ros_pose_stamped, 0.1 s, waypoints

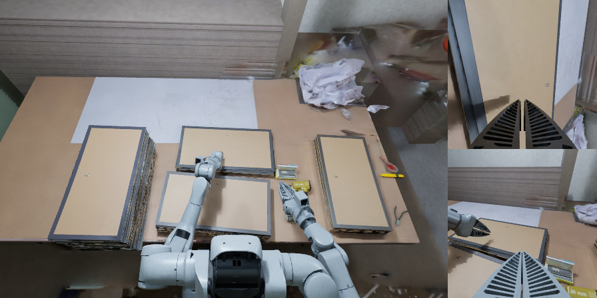R 399 -249 279, 87 26 -42, 28 -96 0, 0. L 659 31 106, 67 -23 -70, 71 -6 70, 6. Camera -92 50 1379, 53 -2 -85, 0 -100 3
right_pose: {position: {x: 0.3989, y: -0.2488, z: 0.2793}, orientation: {x: -0.833, y: -0.120, z: -0.535, w: 0.078}}
right_gripper: {position: 0.0000}
left_pose: {position: {x: 0.6591, y: 0.0311, z: 0.1057}, orientation: {x: 0.701, y: 0.599, z: 0.195, w: 0.334}}
left_gripper: {position: 0.0058}

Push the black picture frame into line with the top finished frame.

right_pose: {position: {x: 0.3987, y: -0.2482, z: 0.2796}, orientation: {x: -0.833, y: -0.121, z: -0.535, w: 0.077}}
left_pose: {position: {x: 0.6437, y: 0.0335, z: 0.1304}, orientation: {x: 0.682, y: 0.583, z: 0.222, w: 0.382}}
left_gripper: {position: 0.0362}
